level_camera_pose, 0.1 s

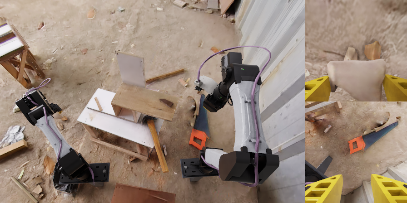R 234 622 386, -9 97 23, 62 -13 77, 35. L -635 1050 547, -2 100 4, 68 -1 73, 63. Camera 1132, 0 85 53, 100 0 0
R559655346491597523562487577035 L341763387498600504568499573063

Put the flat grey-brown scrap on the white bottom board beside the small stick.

L340760388497600505568499573051
